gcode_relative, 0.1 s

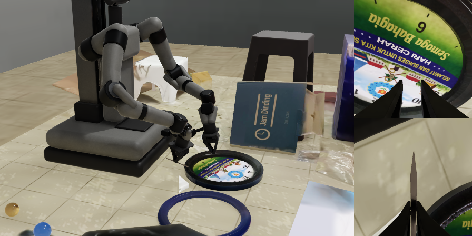R 303 -94 82, -32 13 -94, 36 93 1, 7. L 434 35 92, 18 1 -98, -16 99 -2, 21. Camera 894 -1642 881, -33 88 -34, 93 35 0

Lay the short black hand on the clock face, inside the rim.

T1 G91 G1 X1.1 Y1.2 Z1.3 A-0.1 B0.1 C-0.7 S1.5
T2 G91 G1 X-4.7 Y3.6 Z-0.1 A-0.1 B0.3 C0.6 S21.4
